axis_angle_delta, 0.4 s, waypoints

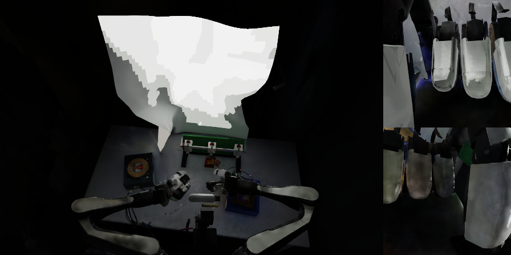R 392 -100 157, 91 36 -20, -3 56 83, 0, tips 44 85 65, 46 59 70, 26 76 7, 41 75 -7, 54 72 -21. L 375 66 192, 100 -6 -8, -8 -7 -99, 0, tips 46 -83 63, 44 -57 65, 25 -71 7, 30 -78 -17, 50 -69 -22. Camera -93 22 1288, 56 0 -83, -2 -100 -2

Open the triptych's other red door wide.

right position: 1.8 1.5 -1.6; rotation: 0.69 -0.02 -0.72 21.5; thumb: 0.0 0.0 0.0; index: 0.0 0.0 0.0
left position: 0.0 0.0 0.0; rotation: 0.66 0.28 0.70 0.1; thumb: 0.0 0.0 0.0; ring: 0.0 0.0 0.0; little: 0.0 0.0 0.0
